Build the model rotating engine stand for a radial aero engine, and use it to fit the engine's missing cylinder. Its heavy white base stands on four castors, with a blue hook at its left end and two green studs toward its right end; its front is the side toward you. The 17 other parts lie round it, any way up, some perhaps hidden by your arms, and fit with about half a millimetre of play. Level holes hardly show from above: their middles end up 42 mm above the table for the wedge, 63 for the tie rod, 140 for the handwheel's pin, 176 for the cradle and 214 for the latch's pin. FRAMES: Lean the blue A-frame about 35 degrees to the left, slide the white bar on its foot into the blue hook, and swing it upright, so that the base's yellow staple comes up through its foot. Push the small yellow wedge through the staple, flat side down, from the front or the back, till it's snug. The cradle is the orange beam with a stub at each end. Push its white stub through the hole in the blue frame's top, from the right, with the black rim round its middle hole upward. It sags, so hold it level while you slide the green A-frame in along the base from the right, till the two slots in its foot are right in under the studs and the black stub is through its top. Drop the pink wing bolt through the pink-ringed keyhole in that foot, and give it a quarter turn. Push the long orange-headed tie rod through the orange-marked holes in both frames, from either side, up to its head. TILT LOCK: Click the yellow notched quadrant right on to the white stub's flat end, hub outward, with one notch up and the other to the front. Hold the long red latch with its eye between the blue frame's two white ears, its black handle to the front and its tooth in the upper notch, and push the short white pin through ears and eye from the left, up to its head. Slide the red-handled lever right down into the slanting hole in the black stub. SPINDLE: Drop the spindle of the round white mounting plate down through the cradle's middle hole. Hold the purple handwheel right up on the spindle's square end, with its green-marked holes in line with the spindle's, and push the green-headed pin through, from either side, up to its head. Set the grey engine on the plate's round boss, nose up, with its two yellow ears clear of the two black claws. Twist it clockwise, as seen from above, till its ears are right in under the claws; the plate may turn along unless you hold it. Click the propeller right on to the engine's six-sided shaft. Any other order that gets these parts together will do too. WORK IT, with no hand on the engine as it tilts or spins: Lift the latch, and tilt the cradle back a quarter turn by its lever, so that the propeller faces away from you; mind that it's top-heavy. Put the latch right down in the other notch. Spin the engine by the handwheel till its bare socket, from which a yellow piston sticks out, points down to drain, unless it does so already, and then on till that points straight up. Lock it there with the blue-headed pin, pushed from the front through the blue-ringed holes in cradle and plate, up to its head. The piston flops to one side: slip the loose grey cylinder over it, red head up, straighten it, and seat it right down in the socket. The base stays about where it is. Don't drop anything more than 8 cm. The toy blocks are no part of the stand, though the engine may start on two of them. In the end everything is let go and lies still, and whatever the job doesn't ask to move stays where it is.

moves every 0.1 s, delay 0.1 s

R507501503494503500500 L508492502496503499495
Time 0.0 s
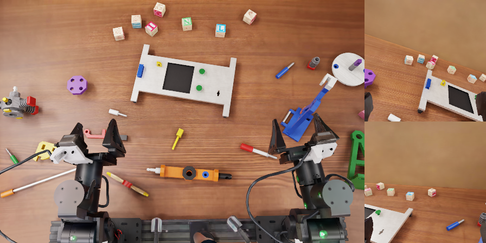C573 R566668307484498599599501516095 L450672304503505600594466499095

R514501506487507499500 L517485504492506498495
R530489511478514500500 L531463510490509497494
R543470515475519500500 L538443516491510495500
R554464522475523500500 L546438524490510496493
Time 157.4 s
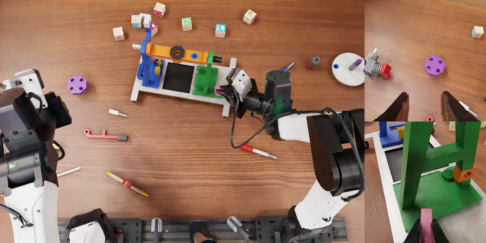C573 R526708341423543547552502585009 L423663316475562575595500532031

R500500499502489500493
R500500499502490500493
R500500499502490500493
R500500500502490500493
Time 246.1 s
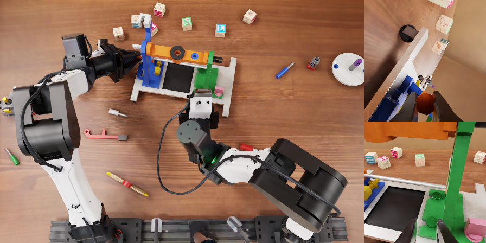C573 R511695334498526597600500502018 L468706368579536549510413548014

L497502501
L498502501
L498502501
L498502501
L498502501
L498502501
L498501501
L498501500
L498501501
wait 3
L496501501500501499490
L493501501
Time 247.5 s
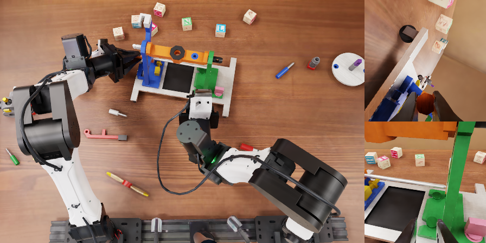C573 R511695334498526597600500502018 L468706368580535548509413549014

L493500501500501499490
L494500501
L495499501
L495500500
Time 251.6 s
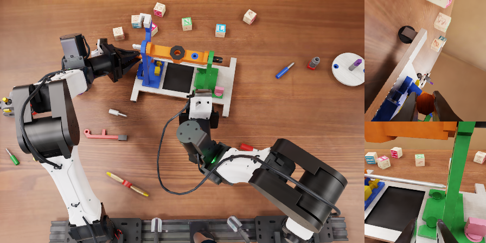C573 R511695334498526597600500502018 L467706368582533548508412547014

L510500495
L510500495
L510500495
L510500495
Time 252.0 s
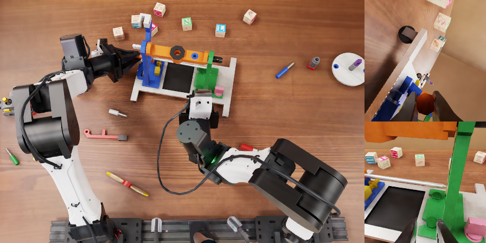C573 R511695334498526597600500502018 L467706368582533548508412547014

L510500495
L510500496
L509500496
L507500497
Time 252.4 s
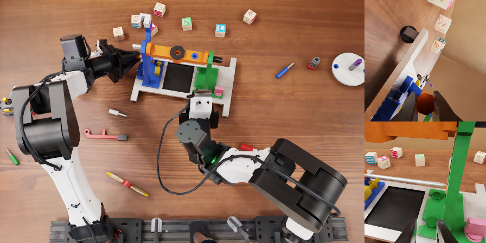C573 R511695334498526597600500502018 L467706368580534549507413549014

L507500497
L507500498
L507500498
L507500498
L506500498
L506500498
L506500498
L506500498
L505500498
L505500498
L506500498
L505500498
L505500498
L505500498
L500500499
L494500500500500500490
L490499502
L486499503501498500490
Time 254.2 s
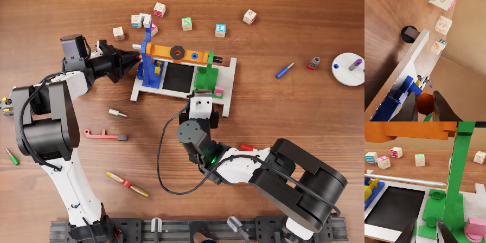C573 R511695334498526597600500502018 L467706367580535549507414550014

L486499503
L483499504
L480500504501497501490
L481499505502497501490
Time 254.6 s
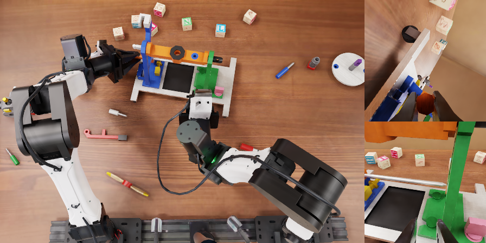C573 R511695334498526597600500502018 L467706367580536549507414550014

L483499505502498501490
L483499504
L483498504503500500490
L484498505503501500490
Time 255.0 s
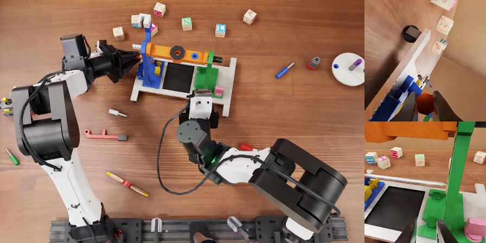C573 R511695334498526597600500502018 L467706367580536549508414551014

L484499505504501500490
L484499505504501499490
L484499505504500499490
L484499505504500499490
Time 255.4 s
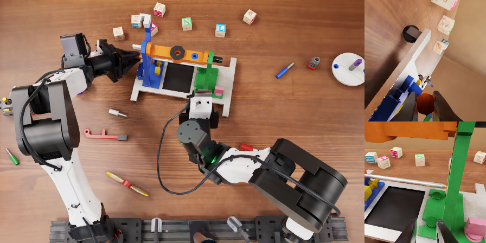C573 R511695334498526597600500502018 L467706368580537548509415551014

L486500505504500499490
L488500504503499500490
L490501503
L491501502
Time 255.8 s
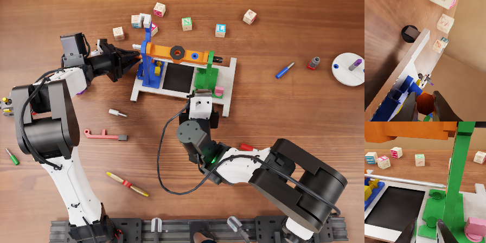C573 R511695334498526597600500502018 L467706368581536547509414550014

L492501502
L493501502
L493501502
L492501502
L493501502
L493501502
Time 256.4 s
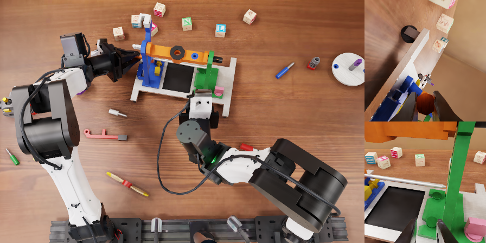C573 R511695334498526597600500502018 L467706368581535547509414549014

L493501502
L493501502
L493501502
L494501501
L494501501
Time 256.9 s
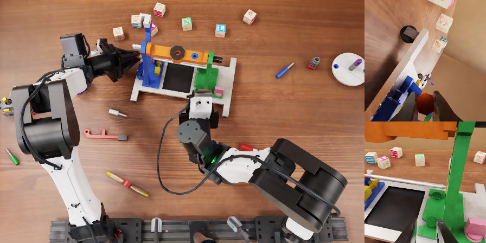C573 R511695334498526597600500502018 L467706368581535547509413549014

L494501501
L495501501
L495501501
L495501501
L495501501
L495501501
L495501501
L495500501
L495501501
L495501501
L496500500500500499490
L497500500500501498490
L499501500
L500502500499500499490
L501502500
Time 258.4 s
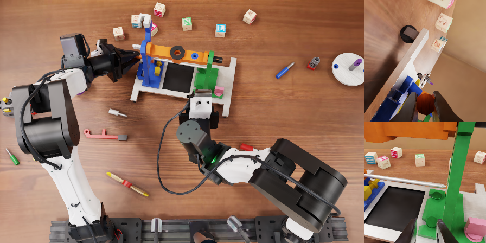C573 R511695334498526597600500502018 L467706368581534547508413549014

L503501499
L505501499
L506501499499501500490
L507501498
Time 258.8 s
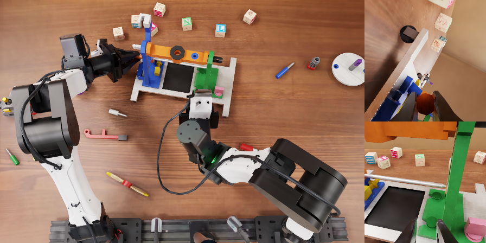C573 R511695334498526597600500502018 L467706368581534547508413548014

L509501498
L510501498
L511501497
L511501497
L511501497
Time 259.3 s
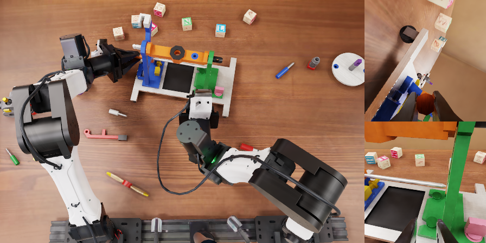C573 R511695334498526597600500502018 L467706368581533548508413548014

L511501497
L511501497
L511501498
L510501498
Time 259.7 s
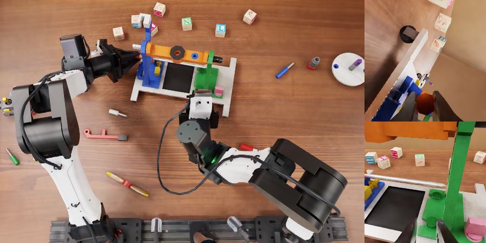C573 R511695334498526597600500502018 L467706368581533548507413548014

L508501498
L507501498
L507501498
L507501499
L507500499
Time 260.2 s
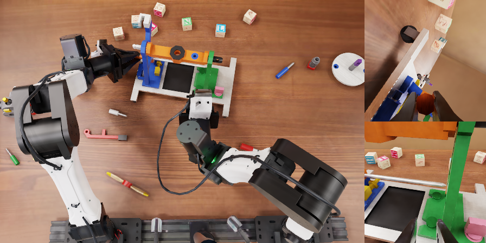C573 R511695334498526597600500502018 L467706368581534548507413549014

L506500499
L506500499
L506500499
L506500500
L506500499
L506500500
L506500499
L506500499
L502500500
L497499500
L495499501
L492499501502501500490
L492500501
L492501501
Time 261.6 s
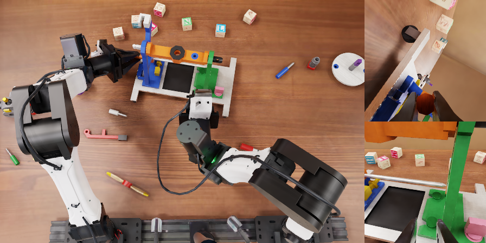C573 R511695334498526597600500502018 L467706368581535548508414550014

L494502502
L495503503
L495503504
L495502505
L495501504
L495500505
L494499504
L493497504
L493497502
L492497501
L492498500
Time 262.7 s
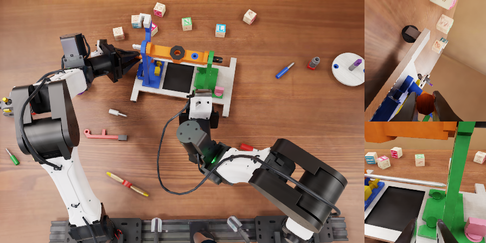C573 R511695334498526597600500502018 L467706368581535548508414550014

L492498499
L493500499
L493500499503501499490
L494502500
L495503500
L496504501
L496504502
L497503502
L498503501
L500502501
L501501500
L502501500
L504501499500502499490
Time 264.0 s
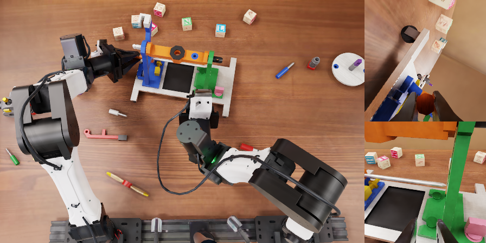C573 R511695334498526597600500502018 L467706368581534548507413549014

L504501499
L503500500
L503500500
L503500500
L503499500
L503499500
L503500500
L503500500
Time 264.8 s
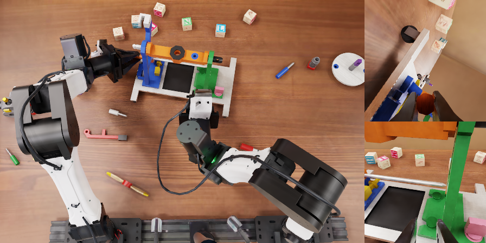C573 R511695334498526597600500502018 L467706368581534548507413550014

L503500500
L503500501
L502500500
L502501500
L502501500
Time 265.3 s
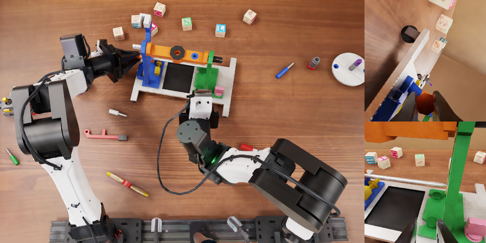C573 R511695334498526597600500502018 L467706368581535548508414550014

L498501501501500500490
L493501502501499501490
L492502502
L490502502
L490503502
L491504502
